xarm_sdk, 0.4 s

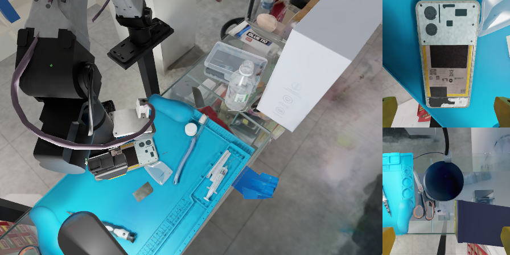R 276 -355 313, 50 0 -86, -1 -100 0, 94. L 241 10 74, 1 2 -100, 87 -50 0, 89. Camera 493 -36 560, -29 35 -89, 76 65 1
right.set_servo_cartesian([275.5, -354.9, 313.4, -179.9, -30.2, -0.6])
right.set_gripper_position(848)
left.set_servo_cartesian([240.9, 9.5, 74.4, 179.9, -1.4, 60.3])
left.set_gripper_position(800)

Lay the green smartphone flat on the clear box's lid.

right.set_servo_cartesian([275.7, -354.8, 313.6, -179.8, -30.2, -0.6])
right.set_gripper_position(850)
left.set_servo_cartesian([239.7, 2.7, 55.6, 180.0, 0.2, 60.8])
left.set_gripper_position(809)
